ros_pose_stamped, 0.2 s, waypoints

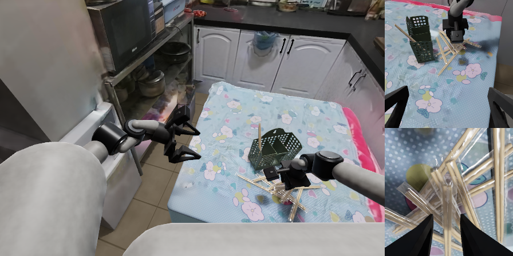R 418 -305 57, -1 0 -100, 100 7 -1, 30. L 433 43 283, 1 -89 -45, -100 0 -1, 89. Base. Camera 64 58 730, 70 0 -71, 0 -100 0
right_pose: {position: {x: 0.4181, y: -0.3053, z: 0.0572}, orientation: {x: -0.680, y: -0.733, z: 0.002, w: 0.004}}
right_gripper: {position: 0.0296}
left_pose: {position: {x: 0.4329, y: 0.0429, z: 0.2833}, orientation: {x: 0.602, y: -0.602, z: 0.373, w: 0.369}}
left_gripper: {position: 0.0891}
base: {forward: 0.0000, left: 0.0000, turn_left: 0.000}

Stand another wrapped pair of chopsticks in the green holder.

right_pose: {position: {x: 0.4186, y: -0.3061, z: 0.0497}, orientation: {x: -0.679, y: -0.734, z: 0.004, w: 0.005}}
right_gripper: {position: 0.0304}
left_pose: {position: {x: 0.4332, y: 0.0430, z: 0.2833}, orientation: {x: 0.607, y: -0.597, z: 0.374, w: 0.367}}
